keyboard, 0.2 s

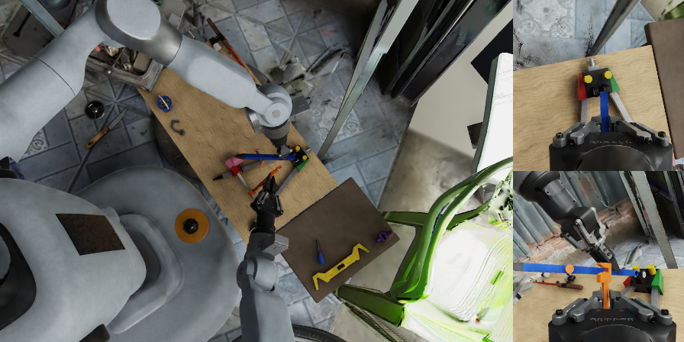R 46 1161 233, 12 34 93, 84 46 -28, 9. L 83 1173 297, 16 97 -16, 38 -22 -90, 12. Camera 1424, 0 98 21, 100 0 0

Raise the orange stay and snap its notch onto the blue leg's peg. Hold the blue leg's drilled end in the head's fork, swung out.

R> x9 L> a1 r1 w1 i1 q1 j1 x12
